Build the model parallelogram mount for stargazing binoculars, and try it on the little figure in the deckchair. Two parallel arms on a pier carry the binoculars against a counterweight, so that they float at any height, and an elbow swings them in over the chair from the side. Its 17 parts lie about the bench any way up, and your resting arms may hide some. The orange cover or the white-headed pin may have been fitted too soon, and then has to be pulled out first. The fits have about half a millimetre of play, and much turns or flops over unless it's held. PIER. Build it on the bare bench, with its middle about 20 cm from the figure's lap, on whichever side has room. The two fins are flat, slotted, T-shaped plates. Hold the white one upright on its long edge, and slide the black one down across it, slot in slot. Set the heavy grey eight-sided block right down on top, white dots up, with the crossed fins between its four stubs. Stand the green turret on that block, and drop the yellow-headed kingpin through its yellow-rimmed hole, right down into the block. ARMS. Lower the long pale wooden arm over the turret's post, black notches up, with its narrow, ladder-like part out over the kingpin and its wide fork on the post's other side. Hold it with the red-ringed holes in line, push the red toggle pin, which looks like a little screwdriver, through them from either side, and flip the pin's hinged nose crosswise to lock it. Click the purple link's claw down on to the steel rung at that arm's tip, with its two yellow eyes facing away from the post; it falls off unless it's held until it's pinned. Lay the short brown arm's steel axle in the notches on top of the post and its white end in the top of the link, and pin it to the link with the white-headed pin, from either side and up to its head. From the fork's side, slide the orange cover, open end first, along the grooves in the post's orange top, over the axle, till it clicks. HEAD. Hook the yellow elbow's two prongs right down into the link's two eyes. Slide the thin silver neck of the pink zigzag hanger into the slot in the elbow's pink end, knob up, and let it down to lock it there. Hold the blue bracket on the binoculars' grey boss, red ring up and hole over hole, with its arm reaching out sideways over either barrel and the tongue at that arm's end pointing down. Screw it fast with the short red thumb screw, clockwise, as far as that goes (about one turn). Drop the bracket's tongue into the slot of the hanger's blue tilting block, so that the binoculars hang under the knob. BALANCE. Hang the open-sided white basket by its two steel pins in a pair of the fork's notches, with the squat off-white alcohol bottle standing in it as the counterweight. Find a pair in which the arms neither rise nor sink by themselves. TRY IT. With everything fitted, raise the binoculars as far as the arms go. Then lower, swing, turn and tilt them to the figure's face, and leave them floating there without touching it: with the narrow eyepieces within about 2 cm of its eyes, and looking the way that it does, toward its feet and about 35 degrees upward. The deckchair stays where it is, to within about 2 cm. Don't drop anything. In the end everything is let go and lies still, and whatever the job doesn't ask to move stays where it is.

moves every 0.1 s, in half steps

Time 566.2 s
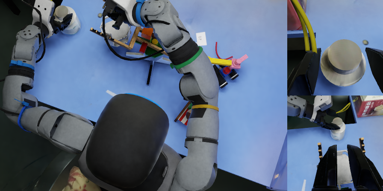C577 R477686348428559537546500589013e530669295 L438728370537551578591498458058e423697291

L504504499
L504504499
L504502499
L504502499
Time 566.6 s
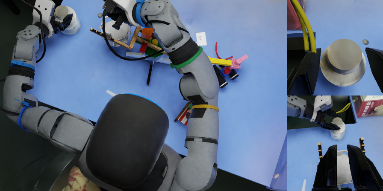C577 R477686348428559537546500589013e530669295 L439729370537551578591498458058e423697291

hold
hold
hold
L500500500500498500460
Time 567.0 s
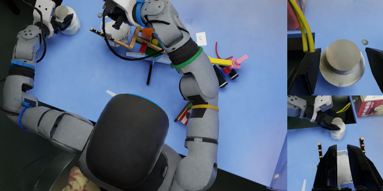C577 R477686348428559537546500589013e530669295 L439729370537551578591498458052e423697291

L500502500500498500460
L500500500502498499460
L500500500502500499460
L500500500500500500460
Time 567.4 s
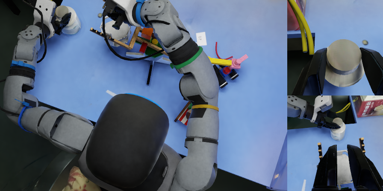C577 R477686348428559537546500589013e531669295 L439729370537550578591499458042e423698291

L500500500500500500460
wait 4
R511502496 L500490500
R524500490 L500480500
R550500479 L500468500
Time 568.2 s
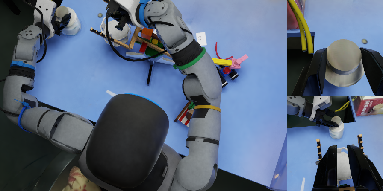C577 R481686347428559538546499589013e534670294 L439729369536552577591498458042e423697290

R566500471 L499456503
R578498463 L504438507
R580498456 L509426508506504498490
R571496459 L520404508506510498490
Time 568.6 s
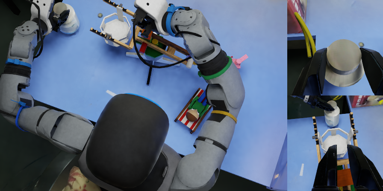C577 R496687342430559539548499588013e546673291 L439721369537553576591498458042e422693291

R558496465 L526388508506514498490
R536496475499494503500 L537370509508516497490
R526496483 L540364505506516498490
R511496490 L537374504503516497490
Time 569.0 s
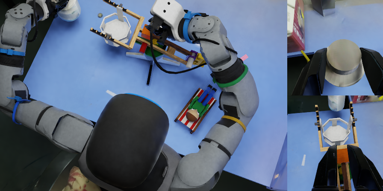C577 R503686338429559537546499589013e553674287 L445700371544551574586500449042e422683295

R504498494 L532390502501516497490
L522422501497510499490
L515438499496508501490
L513448500494508502490
